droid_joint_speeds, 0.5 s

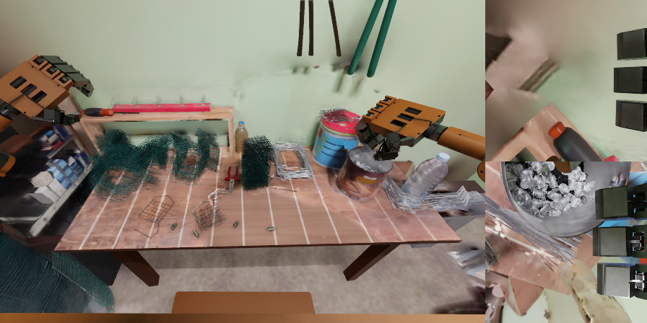R joints 136 -38 -103 -100 -106 -46 146, 608 -466 190, -3 -34 -94, -92 38 -10, 38, tips -133 -55 129, -138 -98 129, -115 -126 127, -93 -152 114. L joints -126 -44 -96 52 -142 -65 -44, 744 620 291, 53 37 -76, 75 21 62, 69, tips -132 54 133, -162 132 128, -137 160 128, -110 183 116. Torso joints 390. Base. Head 0 43. Camera 84 2 627, 73 0 -68, 0 -100 0

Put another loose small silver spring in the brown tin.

[-0.14, -0.42, 0.20, -0.38, -0.33, -0.23, 0.27, 0.67, 0.000, 0.000, 0.000, 0.000, 0.000, 0.000, 0.000, 0.000, 0.000, 0.000, 0.000, 0.000, 0.00, 0.00, 0.00, 0.00, 0.00, 0.00, 0.00, 0.44, 0.000, 0.000, 0.000, 0.000, 0.000, 0.000, 0.000, 0.000, 0.000, 0.000, 0.000, 0.000, 0.000, 0.000, 0.000, 0.007, 0.00, 0.00]
